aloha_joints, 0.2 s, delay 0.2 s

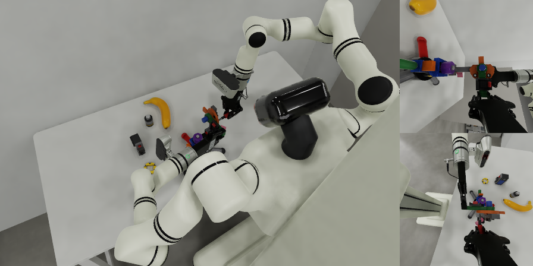R joints 82 77 -140 -83 99 76 -36, 323 -48 217, -4 20 -98, 99 15 -1, 13. L joints -1 -96 119 81 48 58 203, 261 21 217, 24 -96 -17, 3 -17 99, 22. Camera -176 348 1035, 48 -27 -83, -49 -87 0
[-0.012, -1.683, 2.082, 1.415, 0.838, 1.006, 3.551, 0.36, 1.438, 1.350, -2.442, -1.449, 1.732, 1.324, -0.625, 0.21]

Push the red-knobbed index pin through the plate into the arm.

[-0.012, -1.683, 2.082, 1.415, 0.838, 1.006, 3.551, 0.00, 1.443, 1.356, -2.442, -1.451, 1.732, 1.321, -0.618, 0.00]
